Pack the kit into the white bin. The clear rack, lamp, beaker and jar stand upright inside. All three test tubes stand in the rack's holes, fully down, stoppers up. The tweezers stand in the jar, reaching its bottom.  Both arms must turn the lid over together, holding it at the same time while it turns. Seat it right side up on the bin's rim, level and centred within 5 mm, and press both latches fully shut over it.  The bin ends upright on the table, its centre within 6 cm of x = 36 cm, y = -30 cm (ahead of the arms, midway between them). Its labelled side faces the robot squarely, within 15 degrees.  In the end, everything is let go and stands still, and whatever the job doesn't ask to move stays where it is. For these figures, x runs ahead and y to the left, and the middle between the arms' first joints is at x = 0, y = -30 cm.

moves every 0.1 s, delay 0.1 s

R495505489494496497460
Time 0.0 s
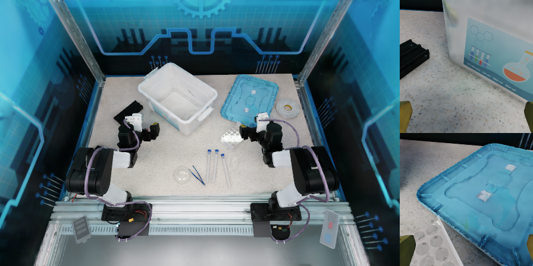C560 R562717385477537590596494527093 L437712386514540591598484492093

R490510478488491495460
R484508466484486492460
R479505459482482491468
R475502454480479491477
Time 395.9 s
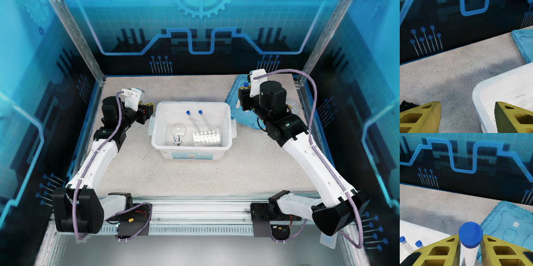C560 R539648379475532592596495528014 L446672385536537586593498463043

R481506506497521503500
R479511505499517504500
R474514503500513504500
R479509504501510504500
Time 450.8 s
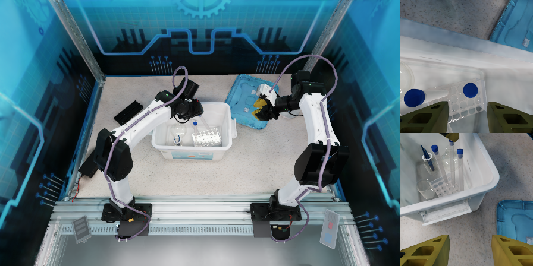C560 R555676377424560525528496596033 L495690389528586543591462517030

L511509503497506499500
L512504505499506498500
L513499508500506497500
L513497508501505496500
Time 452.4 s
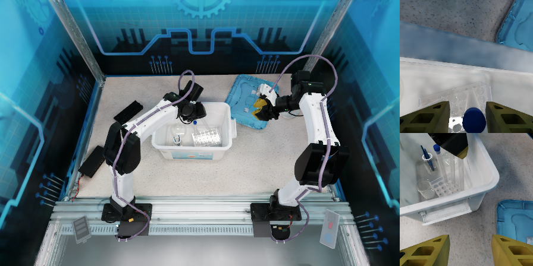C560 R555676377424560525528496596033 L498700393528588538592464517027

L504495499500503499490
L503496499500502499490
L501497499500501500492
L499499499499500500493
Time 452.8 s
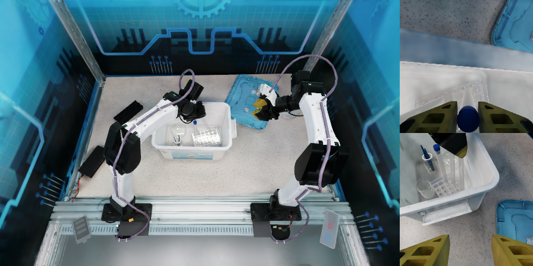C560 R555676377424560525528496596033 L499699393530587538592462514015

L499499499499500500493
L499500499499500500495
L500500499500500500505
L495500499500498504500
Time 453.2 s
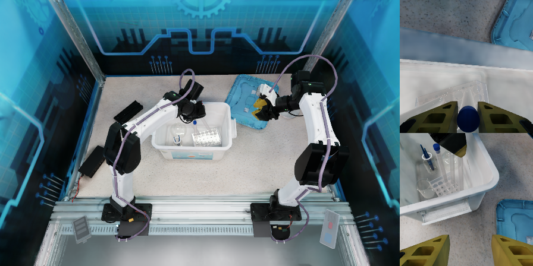C560 R555676377424560525528496596033 L499699392530588537592463513014

L491500500501496508500
L489499500503495512500
L490499500505494516500
L493499498506494519500
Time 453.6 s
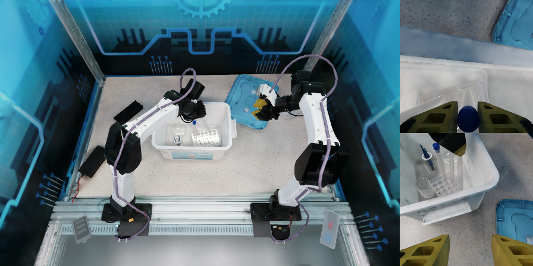C560 R555676377424560525528496596033 L500697392527589538593466514014

L494499498506494521500
L495499498506493521500
L495499497506493521500
L496499497506493520500
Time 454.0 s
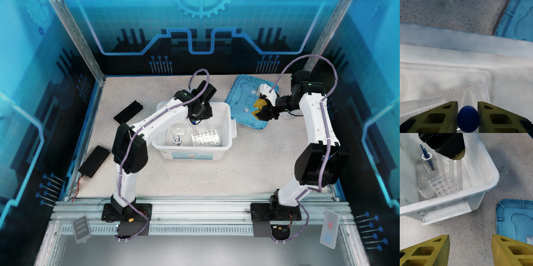C560 R555676377424560525528496596033 L504696390514589543597480511014

L497499496506494519500
L498500496506494517500
L499500497505495515500
L495500499504494512500
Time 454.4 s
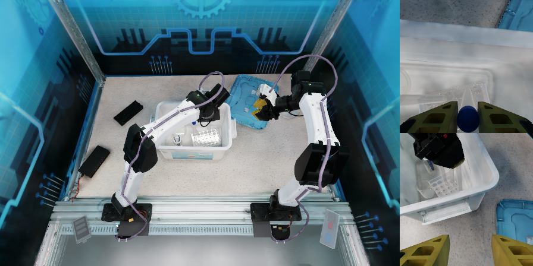C560 R555676377424560525528496596033 L510695388502588547599493509014

L495501499503495509500
L495501499503495507500
L497501500503496506500
L499502500503496505500
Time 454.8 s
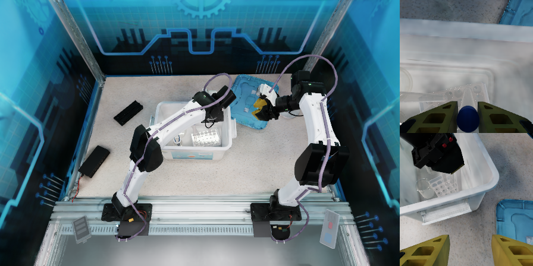C560 R555676377424560525528496596033 L512695387497588548600498509014

L500502500502497504500
L499502501502496503500
L499501502503496502500
L498501502503496501500
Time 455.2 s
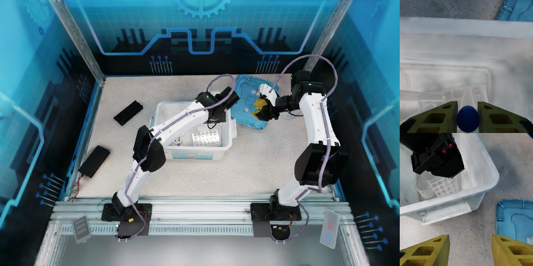C560 R555676377424560525528496596033 L514695387497588548600499508014

L497502502502496501500
L496503502502496502500
L496503502502496502500
L496503502502496502500
L496503502502496502500
L496503502502496502500
L496503502502496502500
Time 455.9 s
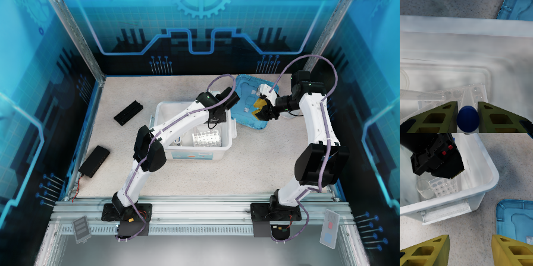C560 R555676377424560525528496596033 L515695387497588548600499508014

L496502502502497501500
L496501502
L496501502
L497502501
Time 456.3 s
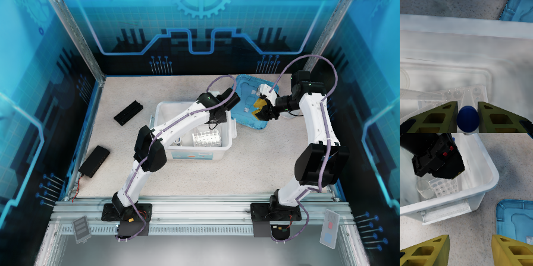C560 R555676377424560525528496596033 L514695387495587549599500511014

L497502501
hold
hold
hold
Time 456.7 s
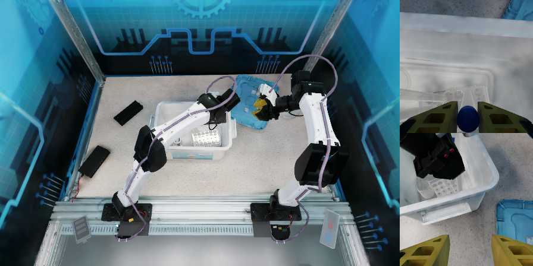C560 R555676377424560525528496596033 L514696387494587550599501511014

hold
hold
hold
hold
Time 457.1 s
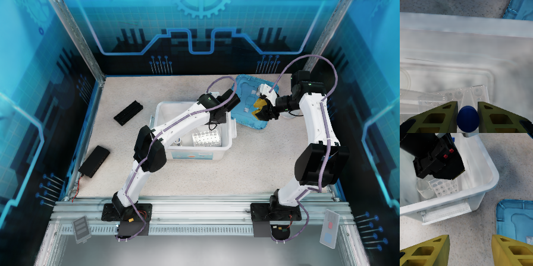C560 R555676377424560525528496596033 L514696387494586550599501511014

hold
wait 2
L500499499500500500519
L500499499500500500518
L501498499500500500512
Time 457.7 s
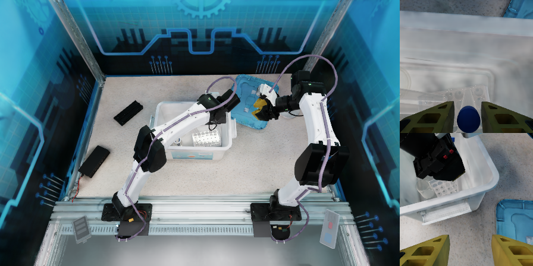C560 R555676377424560525528496596033 L514697387493586550599501511026

L502496500
L502496500
L502496500
L496486492497501502500
L490476483494501505500
L498465485496506501500
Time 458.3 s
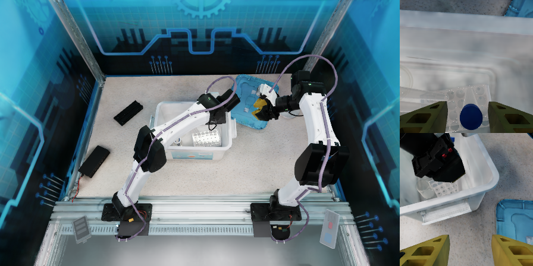C560 R555676377424560525528496596033 L513694386493587550599501511032

L507465488497510497500
L506475491497516493500
L503476494499519490500
L489478495500523487500
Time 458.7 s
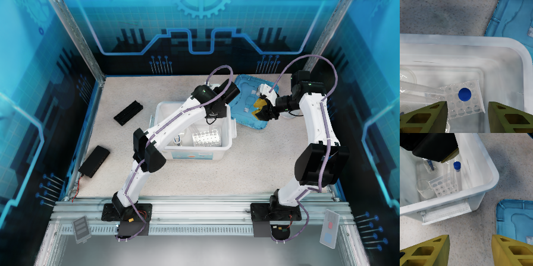C560 R555676377424560525528496596033 L514682384502587549600496503032

L478468502504524482500
L471466507507524480500
L474468509509525479500
L487477507509523483500
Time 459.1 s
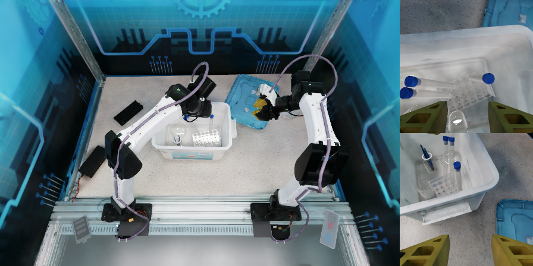C560 R555676377424560525528496596033 L501677382520587546598484487032

L488486505509525483500
L484491505509526483500
L486492503508522485500
L486490503510523483500
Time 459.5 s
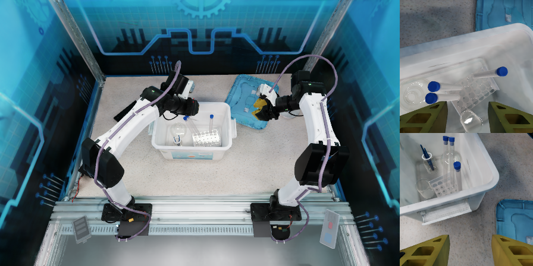C560 R555676377424560525528496596033 L490676383538582543592473472032

L489493500510527481500
L487503498506522484500
L485508502503515487500
L495507503504511490500
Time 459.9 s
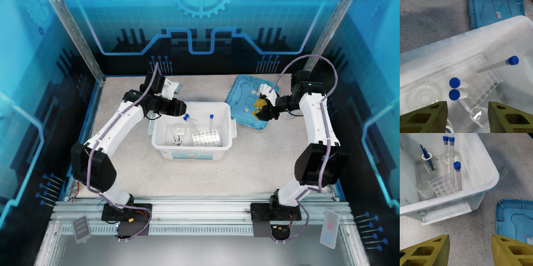C560 R555676377424560525528496596033 L480679384553576538583462460032

L501507505504508491500
L504508508504505493500
L506510509504503494500
L509513509503503495500
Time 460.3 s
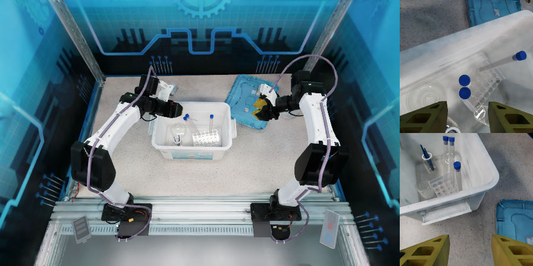C560 R555676377424560525528496596033 L478683385557573536580458457032

L510515509502502496500
L510513508501502496500
L509514505500503497500
L508516502498503497500
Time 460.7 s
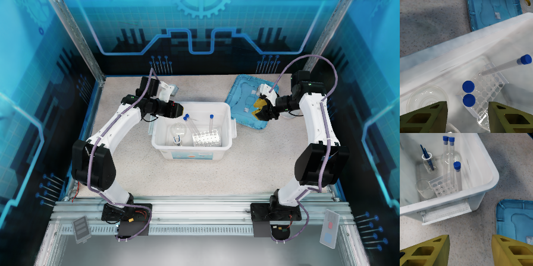C560 R555676377424560525528496596033 L478685387558572538580459456032

L509517499497503498500
L509518498496503498500
L509518498496503498500
L509517498496503498500
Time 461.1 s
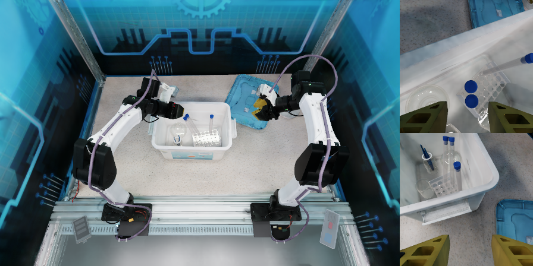C560 R555676377424560525528496596033 L478687387558573537580459457032

L508515498497503498500
L508512499498502498500
L507511499498502497500
L507510499498502497500
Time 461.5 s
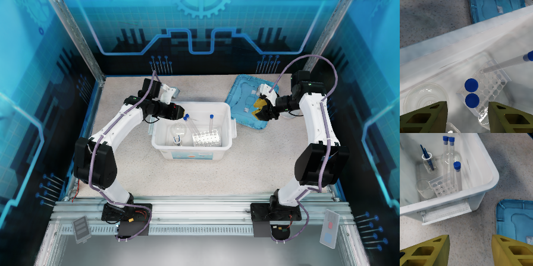C560 R555676377424560525528496596033 L479689386558574536580458457032

L507509500498502497500
L506507500498502497500
L505504500499502498500
L504501499
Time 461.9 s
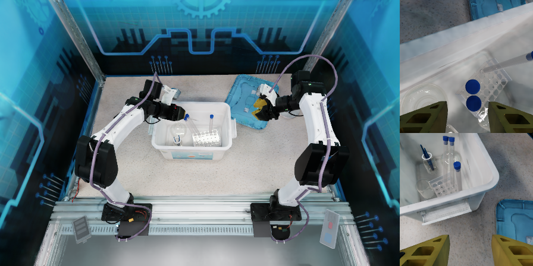C560 R555676377424560525528496596033 L480691387559573534579457456032

L502499499
hold
hold
hold
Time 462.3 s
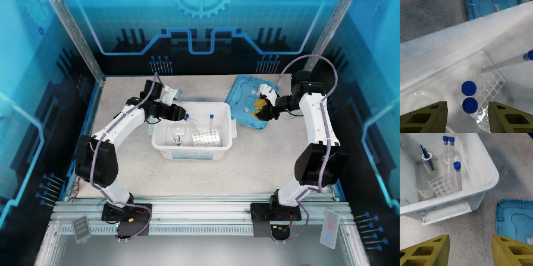C560 R555676377424560525528496596033 L481691386560572534578456455032

hold
L503502504501499500500
L506503509503498499500
L509507509503498499500
L510510508503498500500
L509511507
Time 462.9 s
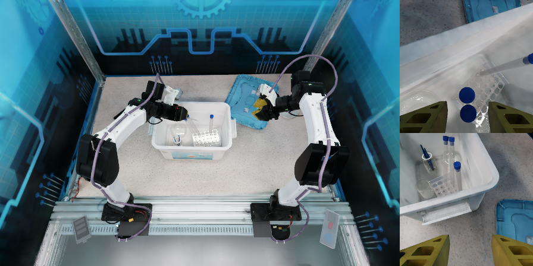C560 R555676377424560525528496596033 L483692387561571534577455455032

L508511507502498501500
L506511508502498502500
L504511507501498502500
L503511506501498502500
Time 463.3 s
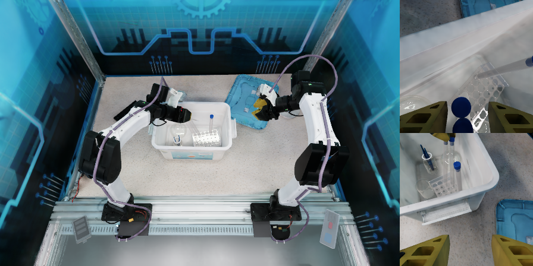C560 R555676377424560525528496596033 L486696387563571533576454454032

L502511504501497503500
L500510503500498503500
L500508502500498503500
L498506504500498503500
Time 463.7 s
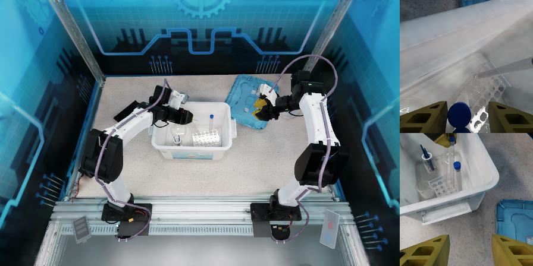C560 R555676377424560525528496596033 L488699387562571532576454454032

L497504504501498503500
L497503504501498503500
L497502504501498502500
L497502504501498502500
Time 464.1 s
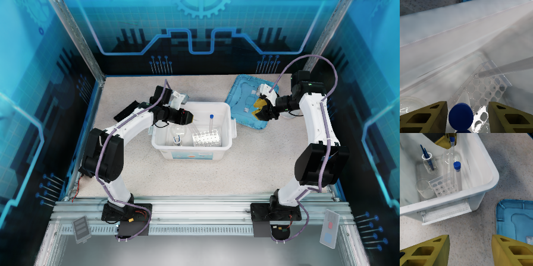C560 R555676377424560525528496596033 L488700387562572531576454455032

L497502504501498503495
L497502504501498502495
L498501503501498502495
L499499502
hold
